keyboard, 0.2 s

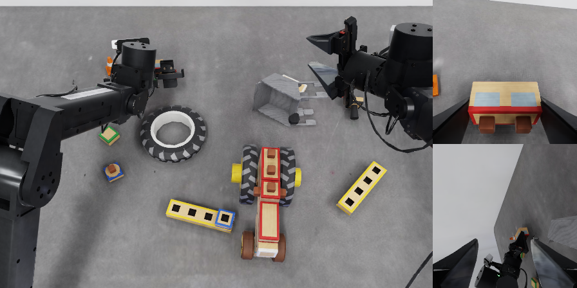R 179 508 497, -61 33 72, 22 94 -25, 51. L -149 676 604, 0 56 83, 100 -7 5, 63. Camera 716, 1 86 51, 100 -1 0

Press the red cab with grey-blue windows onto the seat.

L> d13 r19 s18 k4 q1 l8 x41
